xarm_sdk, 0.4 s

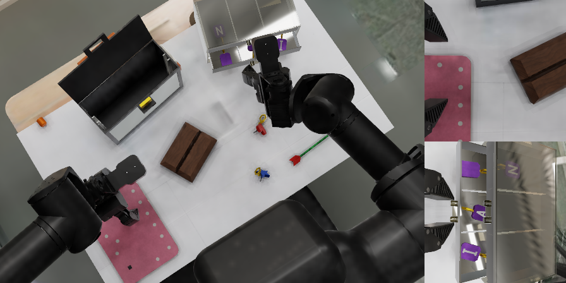R 410 -281 52, 50 -16 -85, -30 -95 0, 34. L 325 154 48, 3 -12 -99, -100 -2 -3, 82. Camera 145 22 1338, 14 -9 -99, -54 -84 0
right.set_servo_cartesian([410.0, -281.5, 52.5, 179.9, -31.9, -17.4])
right.set_gripper_position(270)
left.set_servo_cartesian([324.9, 153.7, 47.6, -178.4, -7.0, -89.2])
left.set_gripper_position(649)

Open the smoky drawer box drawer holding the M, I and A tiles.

right.set_servo_cartesian([410.0, -281.8, 52.5, 179.9, -31.9, -17.4])
right.set_gripper_position(0)
left.set_servo_cartesian([323.6, 217.1, 46.2, -178.6, -3.2, -98.0])
left.set_gripper_position(645)
